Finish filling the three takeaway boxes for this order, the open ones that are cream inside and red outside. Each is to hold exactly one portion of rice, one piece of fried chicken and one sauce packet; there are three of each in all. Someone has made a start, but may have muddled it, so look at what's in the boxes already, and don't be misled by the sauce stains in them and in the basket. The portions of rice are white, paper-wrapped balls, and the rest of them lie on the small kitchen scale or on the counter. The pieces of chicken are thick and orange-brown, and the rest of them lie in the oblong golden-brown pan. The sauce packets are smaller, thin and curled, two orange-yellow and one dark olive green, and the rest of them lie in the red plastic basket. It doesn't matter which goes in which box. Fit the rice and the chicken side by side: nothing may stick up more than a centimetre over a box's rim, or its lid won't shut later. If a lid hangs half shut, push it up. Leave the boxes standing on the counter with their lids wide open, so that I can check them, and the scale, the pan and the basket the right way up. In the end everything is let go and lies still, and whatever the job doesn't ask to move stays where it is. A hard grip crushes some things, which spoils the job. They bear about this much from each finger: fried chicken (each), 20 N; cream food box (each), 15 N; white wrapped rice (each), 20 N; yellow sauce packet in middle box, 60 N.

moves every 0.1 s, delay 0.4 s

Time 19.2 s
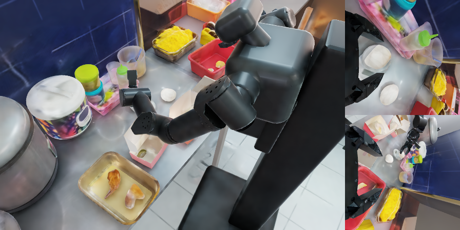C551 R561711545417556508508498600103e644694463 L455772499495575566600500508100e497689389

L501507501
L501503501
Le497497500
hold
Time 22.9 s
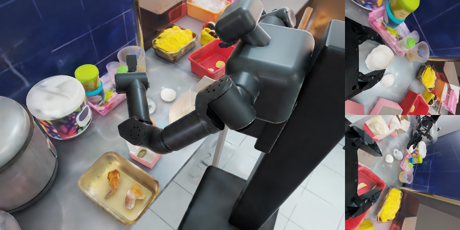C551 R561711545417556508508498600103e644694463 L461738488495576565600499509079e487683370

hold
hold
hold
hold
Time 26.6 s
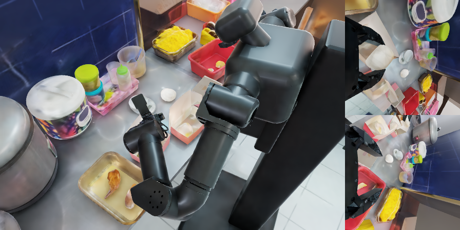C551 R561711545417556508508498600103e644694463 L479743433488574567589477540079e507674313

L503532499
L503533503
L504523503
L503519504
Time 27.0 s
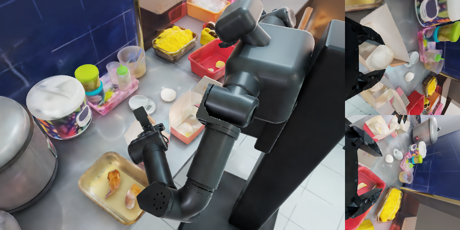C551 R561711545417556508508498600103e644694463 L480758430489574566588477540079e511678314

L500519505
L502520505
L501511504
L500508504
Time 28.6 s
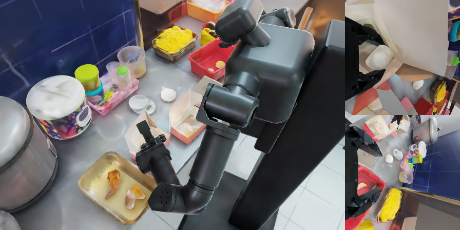C551 R561711545417556508508498600103e644694463 L481780433489574566588476541079e515689322

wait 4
L500500500500501500514
L500500500500501500508
L499501499499500500505
L500501499
hold
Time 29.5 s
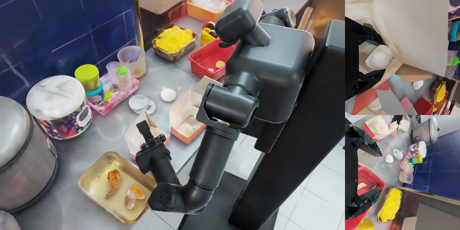C551 R561711545417556508508498600103e644694463 L481780433490574567588476540081e515689322

hold
L497486499
L494473497
L489465495
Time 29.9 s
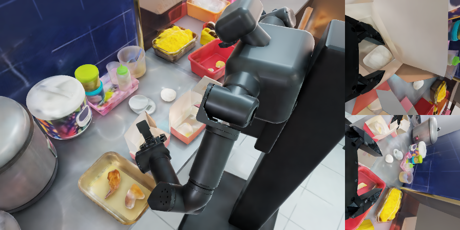C551 R561711545417556508508498600103e644694463 L480780433490574566588476540087e515688322

L490465493
L492463488
L493461483
L499463471
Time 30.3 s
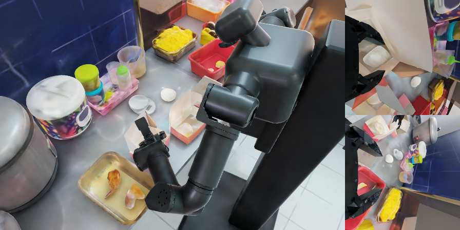C551 R561711545417556508508498600103e644694463 L479771433491574566588475540087e513685319

L504464462
L509467454
L511469451
L510487465496501500500
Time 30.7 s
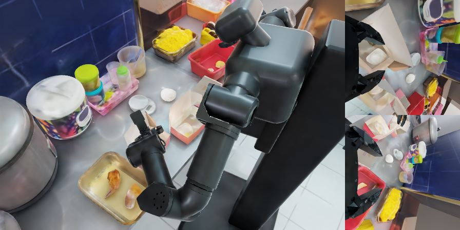C551 R561711545417556508508498600103e644694463 L477754428490573567588475540087e509670311

L508504480495502500500
L505505495
L502502498
L501501499
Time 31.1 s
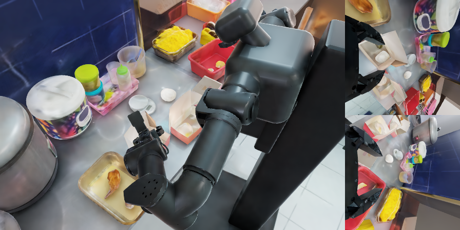C551 R561711545417556508508498600103e644694463 L479741413489573567588477540087e505646303

hold
hold
hold
hold
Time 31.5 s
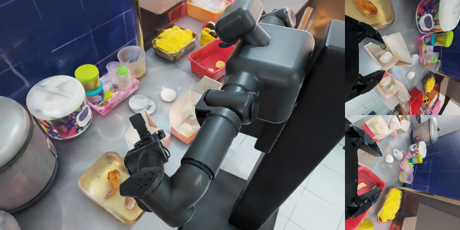C551 R561711545417556508508498600103e644694463 L480742412490574566588476540087e503641303

L501500499500502500500e500500500
L502501499499506502500e500501500
L499501498497511505500e500503500
L498503495495516506500e501505500
L492505489493519508500e500506500
L484506483490519509500e500506501
L476507476487517510500e499507502
L465503472485515511500e497507503
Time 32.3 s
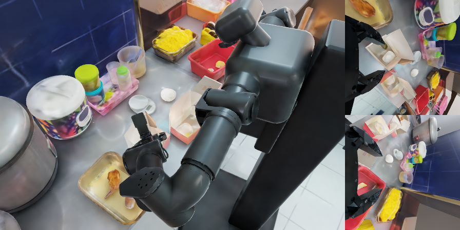C551 R561711545417556508508498600103e644694463 L482744410497577563595483526087e503642303

L456500468484512511500e496507504
L449493468484507511500e495506505
L448488468485503510500e494506505
L451483473487500509500e494505505
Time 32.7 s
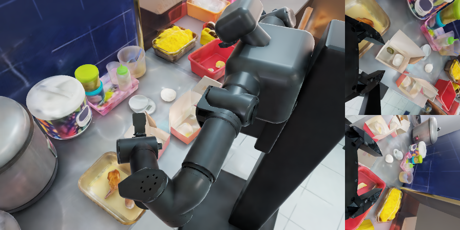C551 R561711545417556508508498600103e644694463 L474748398501589546600498501087e503644304

L458483477489498507500e494504505
L468483485493498505500e495503504
L479487492497498504500e497501502
L492495498e499501501
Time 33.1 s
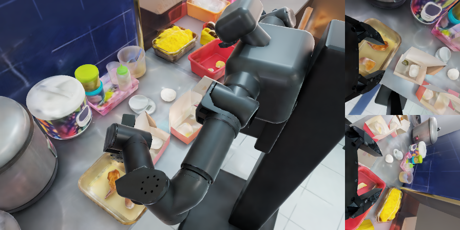C551 R561711545417556508508498600103e644694463 L455745383491597524599511494087e501646305

hold
hold
hold
hold
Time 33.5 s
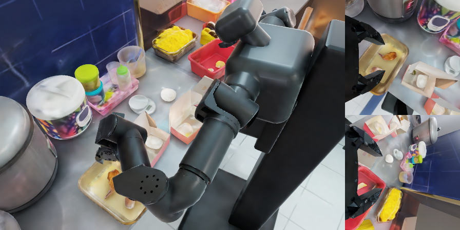C551 R561711545417556508508498600103e644694463 L446740379485597518599516495087e500647306

hold
hold
hold
L494514500503504496500
L489528501507507492500
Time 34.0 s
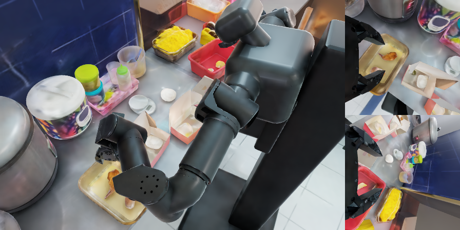C551 R561711545417556508508498600103e644694463 L446740379485597518599516495087e500648306

L490529496505505492500
L491530497505505492500
L490533501508507491500
L491530500507505492500
L493530500503502496500
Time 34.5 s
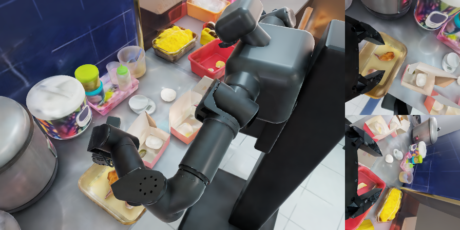C551 R561711545417556508508498600103e644694463 L443748379495597525599509488087e499652308

L494533502
L499525502
L500522502
L499522501
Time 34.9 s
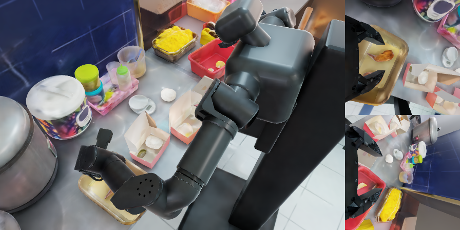C551 R561711545417556508508498600103e644694463 L439760379506594532598501481087e498661312

L502522501
L501512501
L500510500
L500511501
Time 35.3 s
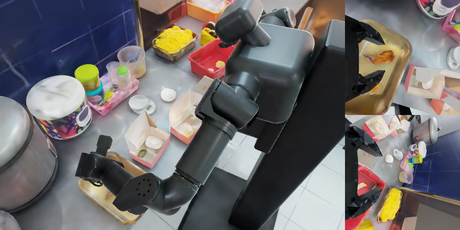C551 R561711545417556508508498600103e644694463 L439770379506594533598500481087e498667316

L501511501
L500509501
L499508500
L499507501
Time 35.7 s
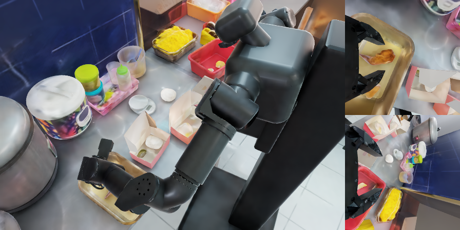C551 R561711545417556508508498600103e644694463 L439775379506594532598500481087e498671318

L500507501
L500507501
L500504500
hold
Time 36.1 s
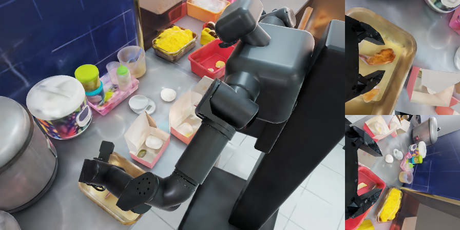C551 R561711545417556508508498600103e644694463 L439779379507594533598500481087e498673320

hold
hold
L499500501501500500495
L499500500501500500495
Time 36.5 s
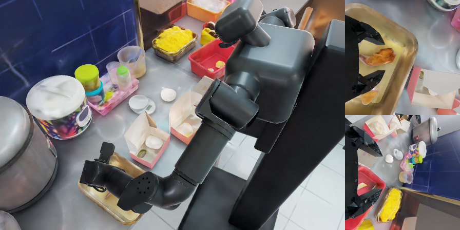C551 R561711545417556508508498600103e644694463 L439780379507594533598500481087e498674321

L500500500500500500490
L500500501500500500490
L500499501500500500490
L500500501500500500490
L500500500500500500490
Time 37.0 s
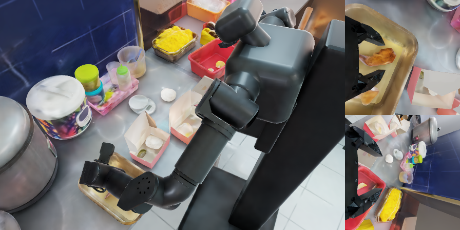C551 R561711545417556508508498600103e644694463 L439780379507594533598500481081e498674321

L500500500500500500490
L500500500500500500490
L500500500500500500490
L500500500500500500490
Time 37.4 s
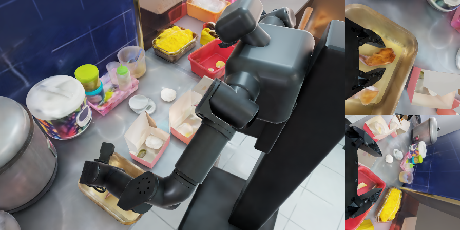C551 R561711545417556508508498600103e644694463 L439780380507594533598500481069e498674321

L500500500500500500495
L500500500500500500495
L500486500500500500495
L500471500500500500505
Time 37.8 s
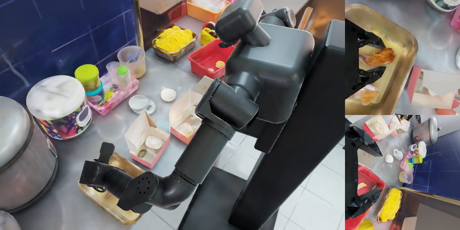C551 R561711545417556508508498600103e644694463 L439780380507594533598500481064e498674321

L498462498
L499462497
L501462499
L502461500
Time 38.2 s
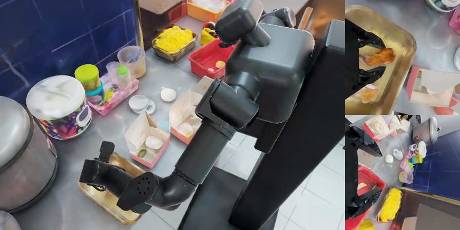C551 R561711545417556508508498600103e644694463 L439775380507594533598500481063e498671319

L508458506
L514456512
L522456521
L528457526
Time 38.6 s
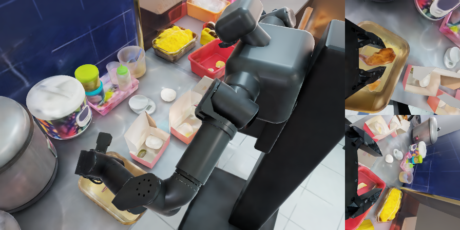C551 R561711545417556508508498600103e644694463 L440760381507594533598499481063e498662313

L531458529
L531458530
L517474518
L503489507
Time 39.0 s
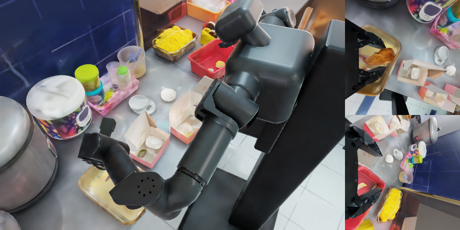C551 R561711545417556508508498600103e644694463 L449743388507594533598499482063e498654309

L498498499
hold
hold
hold
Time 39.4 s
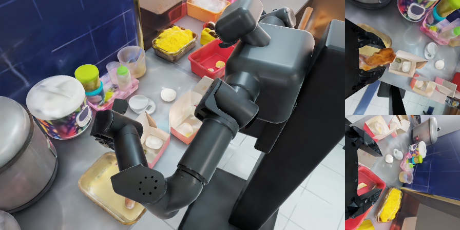C551 R561711545417556508508498600103e644694463 L457733396507594533598500480063e498650308

L503500502501500500500e501499499
L511503510504499499500e501500499
L523506519506499497500e502501499
L534508526508498496500e502503499
L542507532510496495500e504504498
L549507532510494493500e504504498
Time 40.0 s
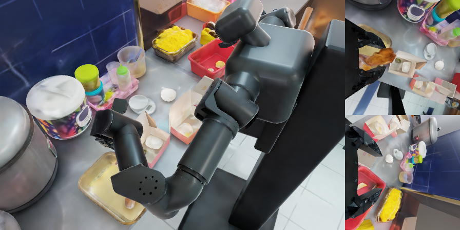C551 R561711545417556508508498600103e644694463 L458733398506593536598500482063e498650308

L552505530510493492500e505504498
L553502526508492491500e505504497
L551501520506491490500e504503498
L545500515504491491500e504503498
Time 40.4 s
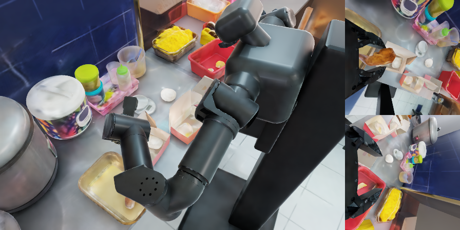C551 R561711545417556508508498600103e644694463 L473735410509587549599496488063e500651307

L538500509502491492500e504502498
L530499505501493494500e503502498
L519500502500497496500e502501499
L509500500e500501500
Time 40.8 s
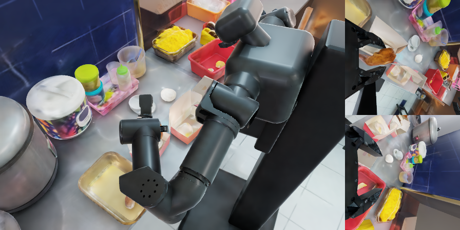C551 R561711545417556508508498600103e644694463 L492735420512580559599485501063e501653307

L502500500
hold
hold
hold
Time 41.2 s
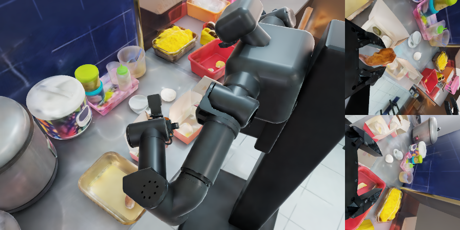C551 R561711545417556508508498600103e644694463 L500735421513579560597479507063e502653306

hold
L503501503500499499500e500504501
L507503508500497498500e500513504
L514506515500494496500e501525508
L522508522500493494500e502536514
L532508528500494493500e503544520
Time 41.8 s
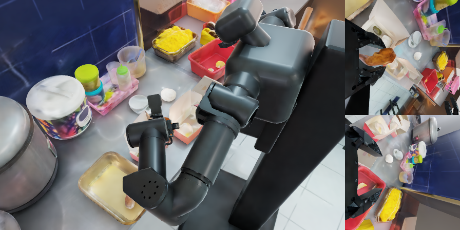C551 R561711545417556508508498600103e644694463 L500735421512579560597479508063e502655307

L539505532499496493500e503548527
L547500533499499492500e504549533
L549495533499502494500e505546537
L549491530500504496500e505542539
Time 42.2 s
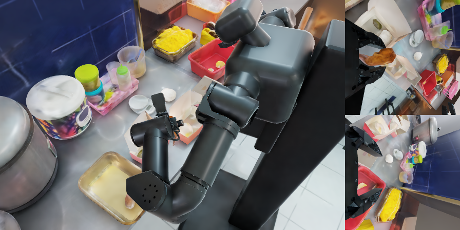C551 R561711545417556508508498600103e644694463 L508739428512580559595473518063e503666312

L547487528501507497500e506535539
L540486523501507498500e505528536
L529487518501506499500e504520529
L518491511501504499500e503512518
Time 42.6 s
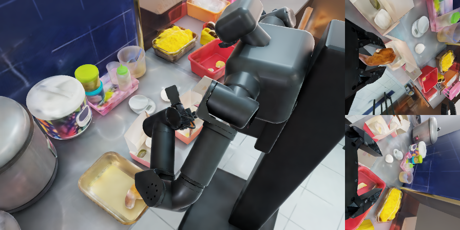C551 R561711545417556508508498600103e644694463 L527738439518580557592466518063e505683324

L507496506e501505507
L501499502
L500500500
hold
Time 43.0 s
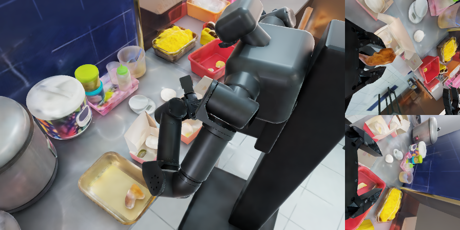C551 R561711545417556508508498600103e644694463 L540734445524580555593464510063e507692335

hold
L498510512502500503500
L495519524504500505500
L498522527505500505500
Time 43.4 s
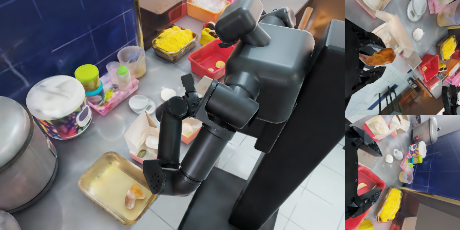C551 R561711545417556508508498600103e644694463 L540733446525579556593464510063e507694337

L500514518503500503500
L502514517504500502500
L497520524506500505500
L499525524505500506500
L502515515502500503500
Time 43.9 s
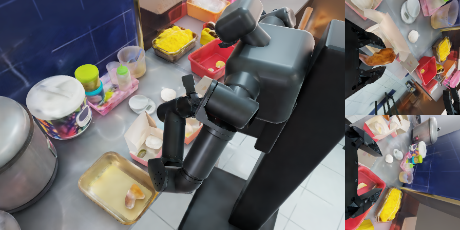C551 R561711545417556508508498600103e644694463 L538741455518578560595471508063e510697341

L503520507
L498529507
L499525503
L501522500
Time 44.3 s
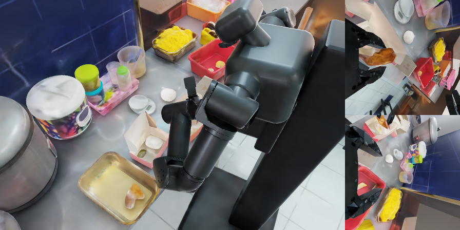C551 R561711545417556508508498600103e644694463 L536748463512575565597478507063e513699343

L500524500
L501520497
L501518496
L500517498
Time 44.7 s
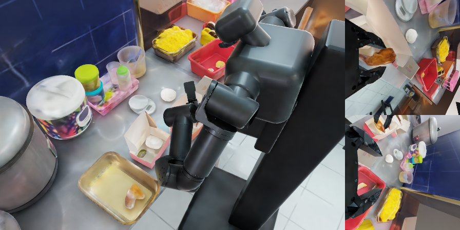C551 R561711545417556508508498600103e644694463 L535757466512574566597478507063e514700344

L501519496
L501513497499499500500
L500510498498499501500
L500509500498499501500
